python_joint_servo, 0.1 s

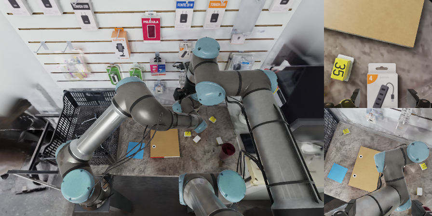R joints 92 -115 112 -94 -88 -196, 340 -151 526, 12 4 -99, 31 -95 0, 88. L joints 33 -33 80 -136 -90 18, 500 -231 48, 0 1 -100, 97 25 0, 77. Camera -128 -32 1162, 55 0 -83, 0 -100 0
right.servo_j([1.605, -2.004, 1.950, -1.636, -1.536, -3.419])
right.gripper.move(0.088)
left.servo_j([0.570, -0.571, 1.392, -2.376, -1.565, 0.312])
left.gripper.move(0.077)

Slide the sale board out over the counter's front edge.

left.servo_j([0.570, -0.577, 1.397, -2.372, -1.565, 0.313])
left.gripper.move(0.076)
